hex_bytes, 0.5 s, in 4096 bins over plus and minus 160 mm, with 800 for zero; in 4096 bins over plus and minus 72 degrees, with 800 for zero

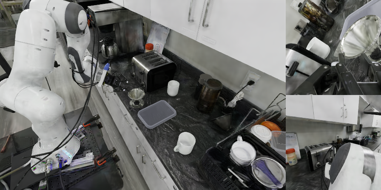R -101 622 781, 93 25 -28, -37 75 -55, 34. Camera 719, -1 66 75, 100 1 0

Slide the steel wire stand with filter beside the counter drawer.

6CE6AD85C8F491EB5C9DB
